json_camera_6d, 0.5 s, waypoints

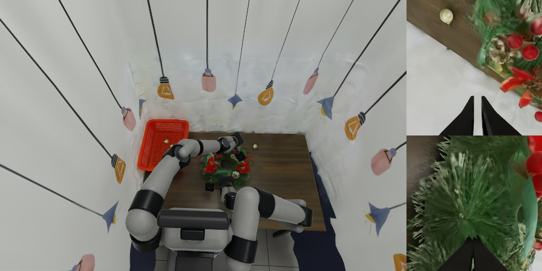R 113 240 1251, -7 -21 98, -1 -98 -21, 0. L 185 30 1272, 34 -3 94, -83 46 31, 7. Camera 1244, -1 -51 -86
{"right": {"position": [0.113, 0.240, 1.251], "rotation": [-0.997, 0.029, -0.067, -0.014, -0.978, -0.208], "gripper": 0.000}, "left": {"position": [0.185, 0.030, 1.272], "rotation": [0.442, 0.887, -0.136, -0.830, 0.462, 0.312], "gripper": 0.007}}

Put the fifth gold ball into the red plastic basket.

{"right": {"position": [0.113, 0.247, 1.252], "rotation": [-0.997, 0.025, -0.069, -0.013, -0.984, -0.177], "gripper": 0.000}, "left": {"position": [0.180, 0.024, 1.261], "rotation": [0.465, 0.875, -0.134, -0.826, 0.484, 0.291], "gripper": 0.008}}
